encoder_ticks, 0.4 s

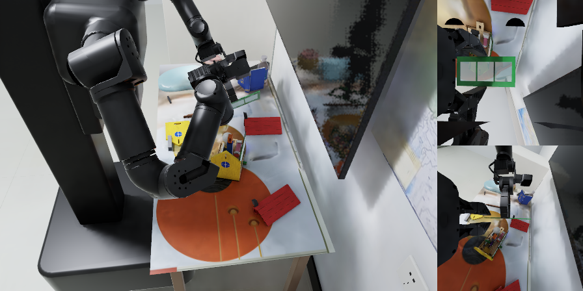R joints -25 -42 45 -135 -127 35 -68, 284 24 301, 18 56 -81, 30 -82 -49, 22. L joints -74 74 -116 -121 119 6 -7, 351 80 245, 27 -81 -51, -18 -57 80, 90. Camera 194 -895 1032, 7 70 -71, 100 -9 0
1765,1566,2564,513,600,2445,1278,22,1206,2889,730,673,3408,2117,1969,90

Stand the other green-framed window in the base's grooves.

1780,1595,2580,530,643,2421,1283,21,1206,2889,730,673,3408,2117,1969,49
